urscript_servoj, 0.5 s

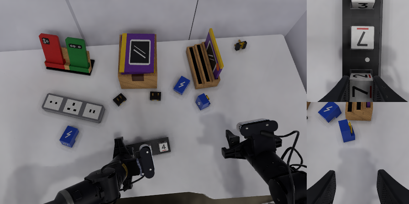R joints 6 47 -35 -2 36 1, 248 -275 164, 69 8 -72, 12 -99 0, 47. L joints -63 93 -52 35 36 -4, 228 26 54, 44 -19 -88, -90 -13 -42, 25. Camera 100 -34 799, 37 -3 -93, -7 -100 0
servoj([0.1055, 0.8263, -0.6116, -0.0321, 0.6297, 0.0107]) # right
rq_move(136) # right
servoj([-1.0918, 1.6243, -0.9114, 0.6144, 0.6222, -0.0753]) # left
rq_move(190) # left

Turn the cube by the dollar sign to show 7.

rq_move(133) # right
servoj([-1.0759, 1.6492, -0.9076, 0.6267, 0.5894, -0.0776]) # left
rq_move(220) # left
